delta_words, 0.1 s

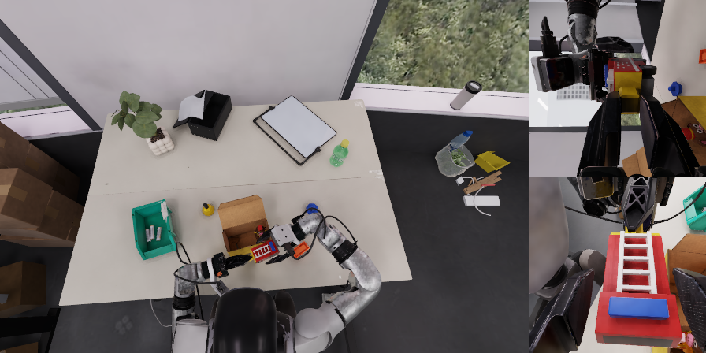R -1 798 139, -82 42 -40, -43 2 90, 61. L -48 796 120, 95 4 29, -3 100 -4, 14. Camera 1002, 0 90 43, 100 0 0

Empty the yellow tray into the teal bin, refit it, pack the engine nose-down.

R right 2 down 1 away 1 cw 1 tipright 1 open 1 L up 2 tipaway 1 close 14
